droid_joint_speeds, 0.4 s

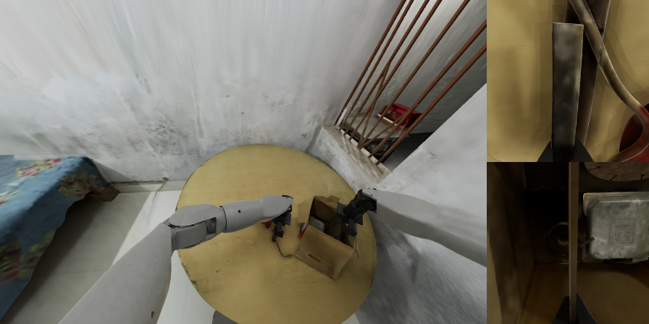R joints -48 -76 76 102 31 28 58, 468 -423 140, 3 4 -100, 51 86 5, 3. L joints 54 9 -92 -70 -48 -39 65, 504 -142 27, 0 -1 -100, 32 95 -1, 13. Torso joints -240. Base. Camera 156 62 817, 74 0 -67, 0 -100 0

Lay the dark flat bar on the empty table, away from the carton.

[-0.08, -0.11, -0.06, 0.16, -0.19, 0.03, 0.20, 1.00, 0.08, 0.10, 0.07, -0.29, 0.28, 0.03, 0.34, 1.00, 0.000, 0.000, 0.000, 0.000]
